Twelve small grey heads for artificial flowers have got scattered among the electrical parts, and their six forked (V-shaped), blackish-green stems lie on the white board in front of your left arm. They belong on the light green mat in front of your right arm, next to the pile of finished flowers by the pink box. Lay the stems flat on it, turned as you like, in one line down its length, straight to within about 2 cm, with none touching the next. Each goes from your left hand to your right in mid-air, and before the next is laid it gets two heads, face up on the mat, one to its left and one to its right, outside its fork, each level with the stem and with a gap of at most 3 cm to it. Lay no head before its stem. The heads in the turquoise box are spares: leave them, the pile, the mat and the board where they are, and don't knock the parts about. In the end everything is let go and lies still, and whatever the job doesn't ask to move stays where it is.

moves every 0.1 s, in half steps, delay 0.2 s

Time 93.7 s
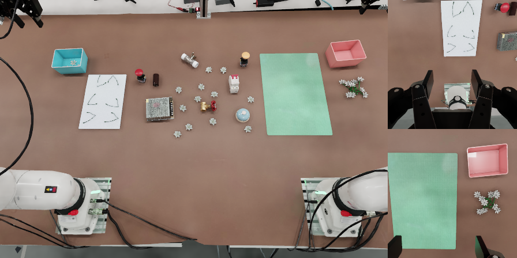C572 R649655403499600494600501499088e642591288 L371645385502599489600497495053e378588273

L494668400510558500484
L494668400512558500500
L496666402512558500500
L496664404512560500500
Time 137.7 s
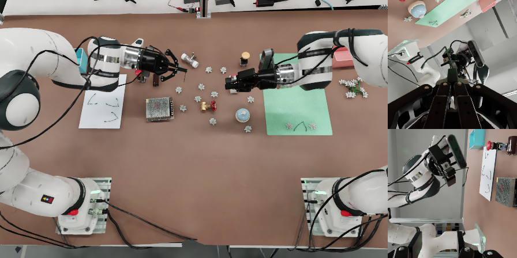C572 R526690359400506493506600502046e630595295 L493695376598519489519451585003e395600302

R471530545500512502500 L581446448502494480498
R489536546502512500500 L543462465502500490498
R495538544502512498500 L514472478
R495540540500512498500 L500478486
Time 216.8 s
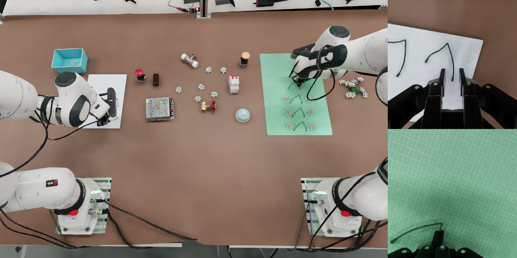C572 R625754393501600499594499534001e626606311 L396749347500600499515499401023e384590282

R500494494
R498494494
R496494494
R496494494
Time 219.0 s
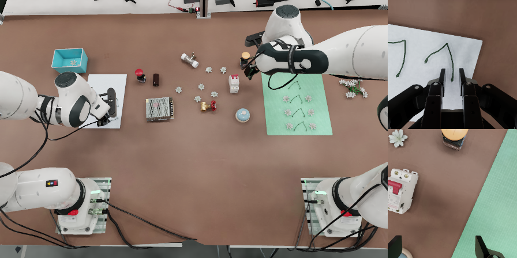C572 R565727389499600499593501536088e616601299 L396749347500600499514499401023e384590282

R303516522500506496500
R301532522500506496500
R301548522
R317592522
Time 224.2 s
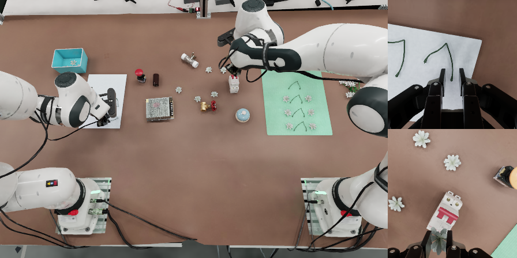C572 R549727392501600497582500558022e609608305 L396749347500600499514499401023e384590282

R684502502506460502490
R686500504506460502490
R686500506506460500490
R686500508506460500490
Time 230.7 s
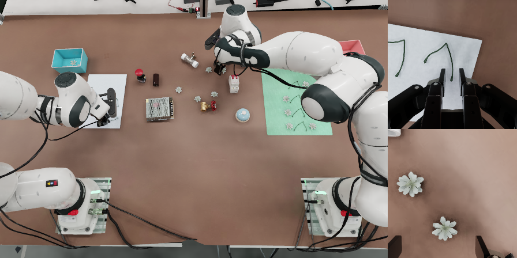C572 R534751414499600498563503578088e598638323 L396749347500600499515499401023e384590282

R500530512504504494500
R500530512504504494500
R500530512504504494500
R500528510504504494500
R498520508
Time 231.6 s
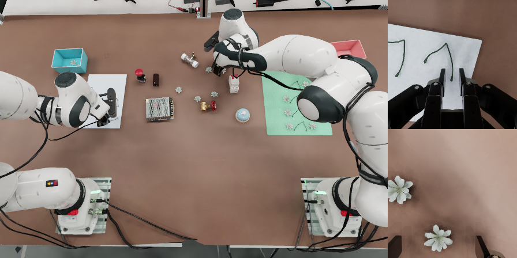C572 R534756415501600500565500576088e597642325 L396749347500600499515499401023e384590282

R502494496
R504496494
R504496494
R504496494
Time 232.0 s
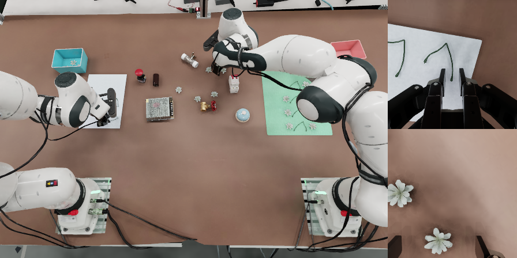C572 R533755416501600500565499576088e596642325 L396749347500600499515499401023e384590282

R506496494
R506496494
R506496494
R506498494498500498460
R506500492498500498460
R506500494498500498460
R504498496500500500460
R502498498500500500460
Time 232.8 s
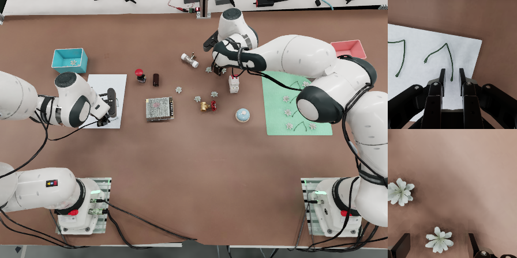C572 R534755415501600500565500576065e596642325 L396749347500600499515499401023e384590282

R502498498500500500460
R502498498500500500463
R504498498500500500477
R504474498500500500477
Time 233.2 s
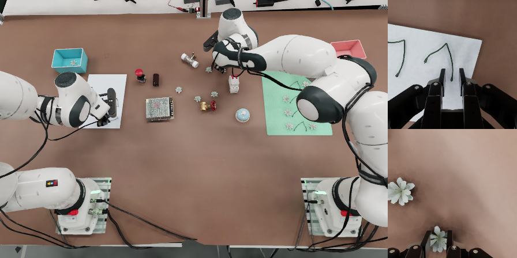C572 R534755415501600500565500576023e596642325 L396749347500600499515499401023e384590282

R502448498500500500477
R502398498
R502358498
R510348494
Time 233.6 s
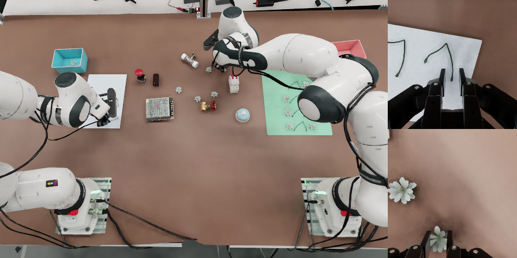C572 R534752415501600500565500576023e597640324 L396749347500600499515499401023e384590282

R516356492
R550410481
R581464472
R625516459
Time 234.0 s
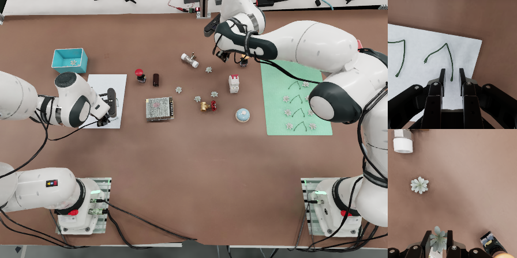C572 R534729415501600500565499576023e600630320 L396749347500600499515499401023e384590282

R653546451
R673556446
R681554440500494504490
R679546436502494504490
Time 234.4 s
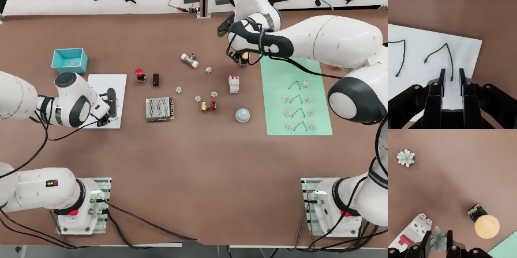C572 R551729411503600499567499574023e607618316 L396749347500600499515499401023e384590282

R673540436502494504490
R669538438504494506490 L498510500
R665538441504494506490 L498518500
R649538451504494506490 L498520500
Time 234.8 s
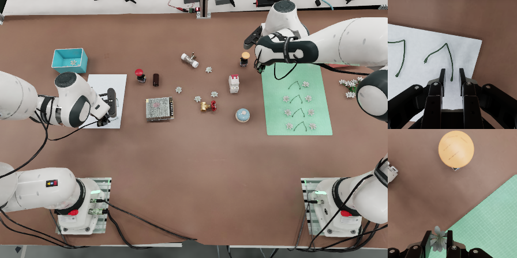C572 R579739402504600498567499574023e617609311 L396749347500600499515499401023e384590282

R631538459504494506490 L498524500
R586540478504494506490 L498526500
R550542491504494506490 L498526502
R516536506504496506490 L498526504
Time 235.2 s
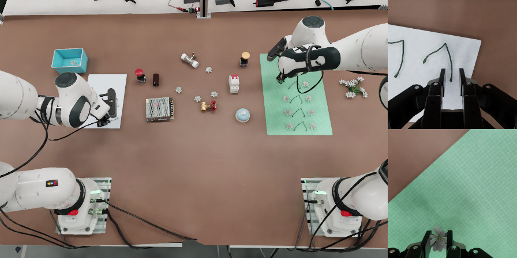C572 R604746393504600498566499575023e625604308 L396750347500600499514499401023e384590283

R498532516504496506490 L498526504
R489528524504496506490 L498524504
R487526528504496506490 L500524504
R487522530504496506490 L500522506
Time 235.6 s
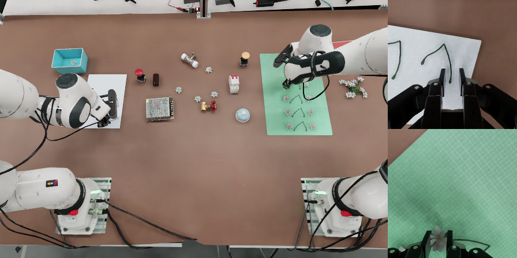C572 R609751389504600498566499575023e626603308 L396751346500600499514499401023e383591284

R487518530504496506490 L500518506
R487514530504496506490 L500518506
R485512530504496506490 L502516506
R487510526504498506490 L502516506
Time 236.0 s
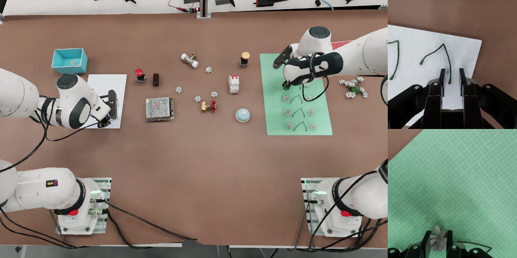C572 R609752389504600498566499575023e626604309 L396752346500600498514499401023e383591286

R492508522 L502514504
R496506516 L502512502
R500502510 L502506502
R500500504
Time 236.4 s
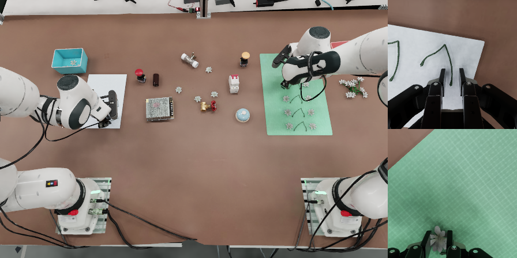C572 R608754392501600500565499576023e626605311 L396753347500600499515499401023e382591287

R500500500
R500500500
hold
hold
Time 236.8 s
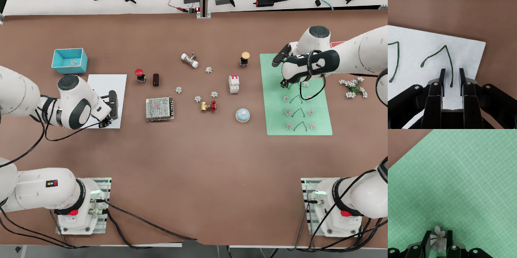C572 R608754393501600500565499576022e626606312 L396754347500600499515499401022e382592288

Le500500500
Le500500500
hold
L496500500
L494500502
L492500502
L492500502
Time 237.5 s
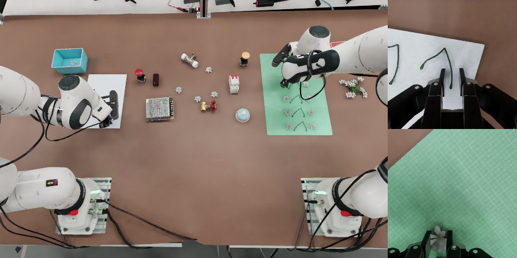C572 R608754393501600500565499576022e626606312 L397754347500600499514499401022e382592288

L492500500
L492500500
L492500500
L492500498
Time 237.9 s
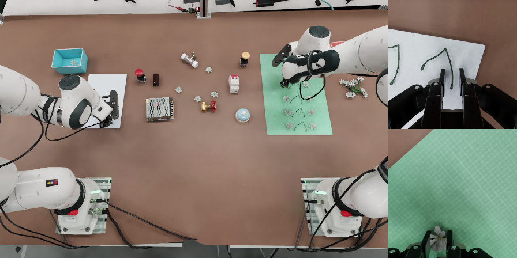C572 R608754393501600500565499576022e626606312 L397754347500600499514499401022e382592288

L494500498
L496500498
hold
hold
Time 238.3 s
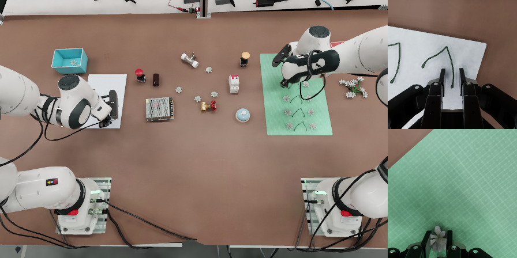C572 R608754393501600500565499576022e626606312 L396754347500600499515499401022e382592289

hold
hold
hold
hold
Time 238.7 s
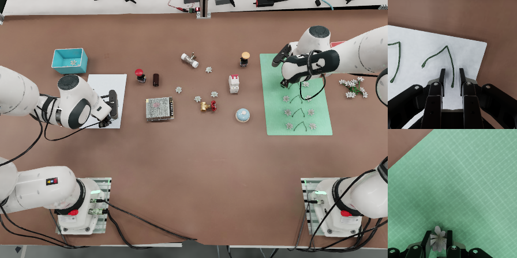C572 R608754393501600500565499576022e626606312 L396754347500600499515499401022e382592289

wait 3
R500498500500500500524 L500500496500500500478
R500498500500500500524 L502500496500500500478
R498474498500500500524 L502500496500500500479
R496450498498500502517 L500500498500500500493
R478404496492506508500
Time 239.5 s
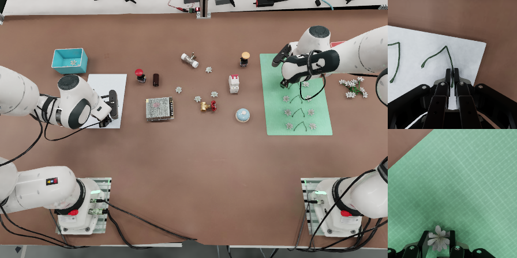C572 R608754393501600500565499576035e626606311 L396754347500600499515499401005e382592289

R462360493486512516500
R428338488471520527500 L506478500498496500500
R402334484463528539500 L514456502494492498498
R384362482455532545500 L544422513482474494498
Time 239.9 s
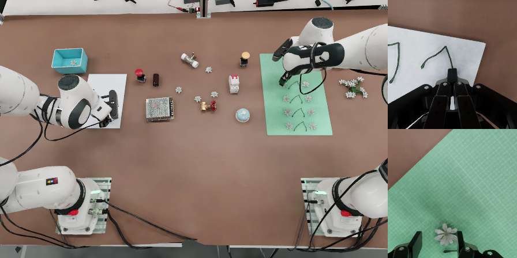C572 R604745393496600494568507573046e627604309 L396754347500600499515499401003e382592288

R378396485451534549500 L569390529474460491498
R376426489451536551500 L593376548466446487498
R374444493451538553500 L611376556462436485498
R374452497455540555500 L623392555460430483498
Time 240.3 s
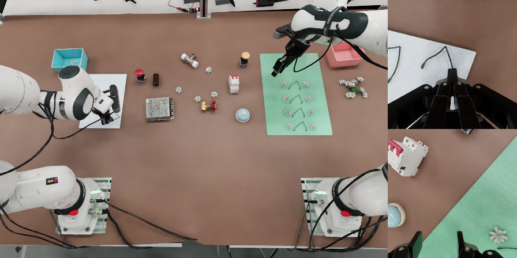C572 R586722390469592475572540556046e630601305 L401747347504599488527487405003e384590284

R372454499459542557500 L631410553456428481498
R374450497465542559500 L635426553454428479498
R376446493469540561500 L639436553452428477498
R380444487477540564500 L643440557448428477498
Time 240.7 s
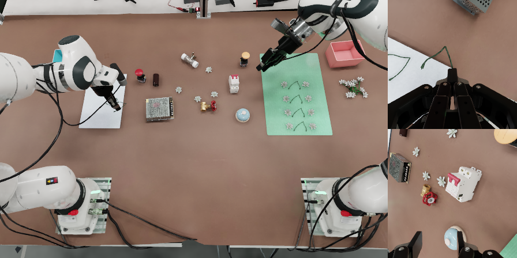C572 R565712389435569468562572530046e632604310 L415731353517595472555468423003e385590282

R384448480483540564500 L645438557449428475498
R383452474487540564500 L647432559447430475498
R379454471489542564500 L647426559447432473498
R373464473489536554500 L649422559445434471498
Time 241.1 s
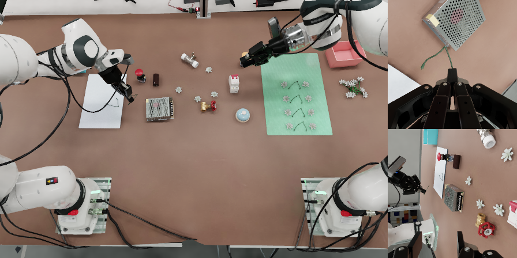C572 R545702390409536479535593510046e633606313 L433723360538584461573447458003e382593292

R369474473489530546500 L649418559445436469498
R392490480491520530500 L649416559443438467498
R412502484494510516500 L649414561443440465498
R450514489494504504500 L649412561443444463498
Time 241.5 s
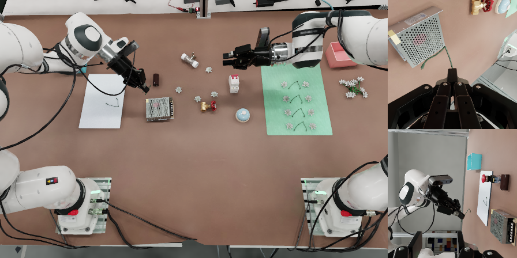C572 R525693388400505497505600503046e631607313 L451714367562566458573431500003e381598301

R476516497 L647410561443446461498
R490514502 L647410561441446459498
R494516502498500494500 L645408563441446457498
R496516498496500494500 L645410563443446457498
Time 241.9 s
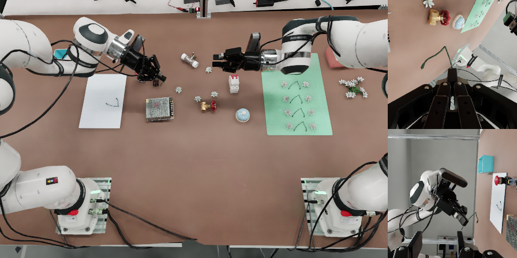C572 R517692386400498500498600502046e628608315 L471704374584542465554426540003e380602308

R494516496 L647412565443446459498
R494512494 L649418561447450463498e534520523
R494508494 L651426557451454467498e544522523
R496504496 L631444543464468477498
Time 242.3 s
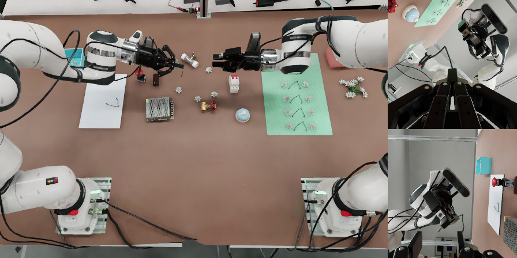C572 R517694387400500501500600502046e628608315 L491693381597515483523433571003e381605312

L611458532476480483498
L571468526486488490498
R502498502 L539474527490492492498
L521478526494494494498
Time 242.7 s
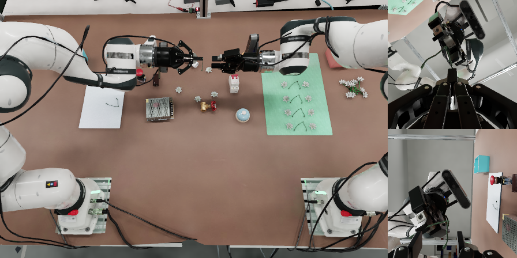C572 R516695386400501501501600500046e628609315 L508687384600503496505445583003e386608315

L516478522494494494498
L516478520496494494498
L516478518496496496498
L514480514
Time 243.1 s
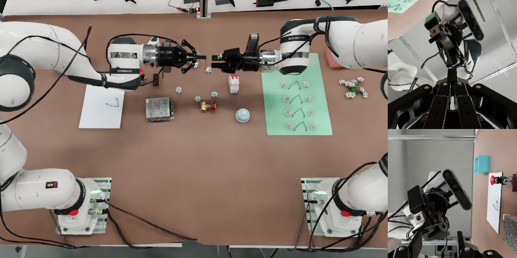C572 R516694387400501501501600500046e628609315 L510687386600502498503446584003e387609316

L514486508
L512494502
L508500498
L502504498
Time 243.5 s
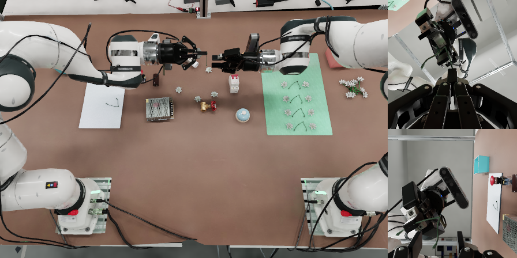C572 R516694387400501501501600500046e628609315 L511684388600500499501447585003e387609316

hold
L496502502
hold
hold
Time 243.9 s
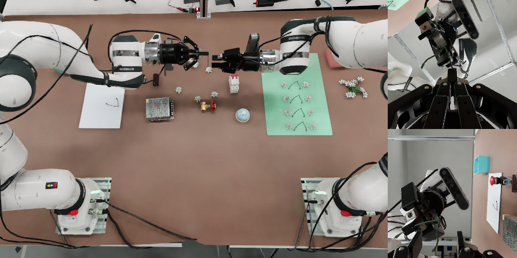C572 R516694387400501501501600500046e628609315 L512684388600500499501448585003e387609316

hold
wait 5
R494494498498500500474
R488492496494500500474
R484490496494500500474
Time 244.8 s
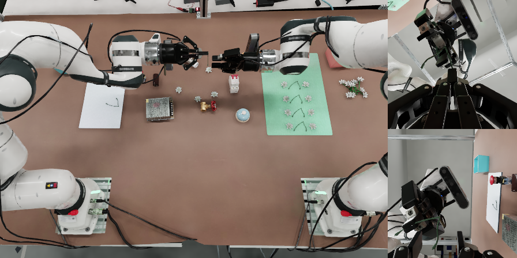C572 R516694386400501501501600500046e628609315 L512684388600500499501448585003e387609316

R480492498496500500489
R480494500
R480496504
R480498506
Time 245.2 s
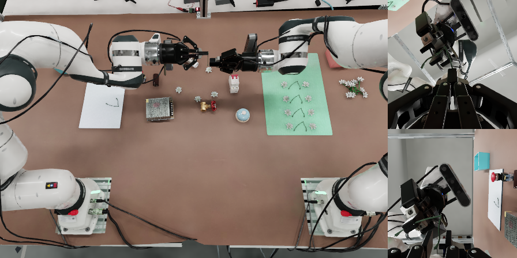C572 R514694385400501499501600498020e627609315 L512684388600500499500448585003e387609316

R484500508
R490500508
R494502508
R496502510
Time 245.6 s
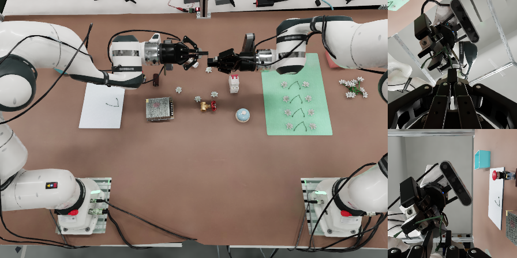C572 R512693385400501498501600498020e626609315 L512684388600500499500448585003e387609316

R496502510
R496502510
R496500508
R494500508
R494500506
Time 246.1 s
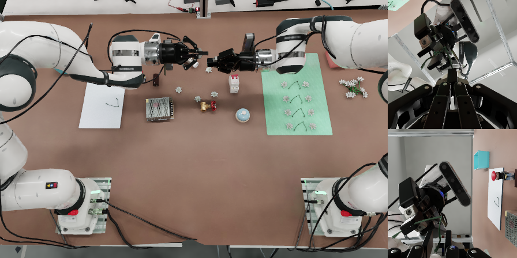C572 R512693385400502499502600498020e626609315 L512684388600500499500448585003e387609316

R496500504
hold
hold
hold
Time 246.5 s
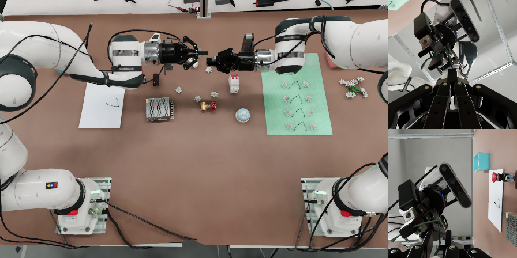C572 R511693386400501500501600497020e626609315 L512684388600500499500448585003e387609316

hold
hold
hold
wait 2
R500500498500500500480
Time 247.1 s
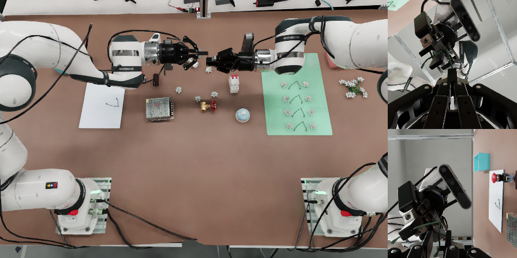C572 R511693386400501500501600497020e626609315 L512684388600500499501447585003e387609316

R496500500500500500480
R498500500500500500480
R498500500500500500495
hold
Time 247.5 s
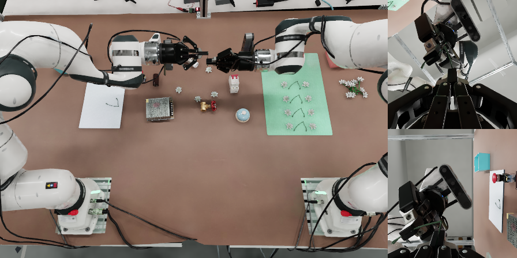C572 R511693386400501500501600497003e626609315 L512684388600500499501447585003e387609316

hold
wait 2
L500500498500500500520
L498500498500500500520
L476504497498500502520
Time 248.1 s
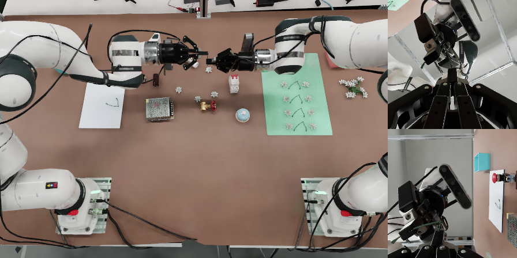C572 R511693386400501500501600497002e626609315 L512684388600500499501447585003e387609316

L452506497498500504508
R524504501500500498498 L410522492492506520500
R550506501500498496498 L376536485483510534500
R598524510496490478498 L352550479475514551500
